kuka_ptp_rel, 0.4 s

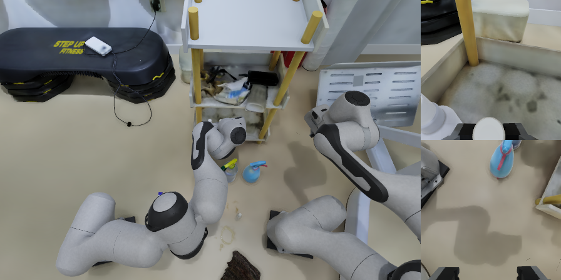R joints -50 -51 -40 -155 -32 108 -56, 311 -478 334, 0 -1 -100, 94 34 0, 46. L joints 154 -64 -116 -106 -27 154 -12, 510 -108 169, 66 17 -73, 25 -97 0, 21. Camera -85 -22 1148, 45 -3 -89, -4 -100 1

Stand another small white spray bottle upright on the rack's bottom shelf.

R: GRIP(45.4)
L: PTP_REL {A1 -0.01, A2 -0.04, A3 0.07, A4 0.06, A5 -0.14, A6 -0.14, A7 0.12}
L: GRIP(36.2)
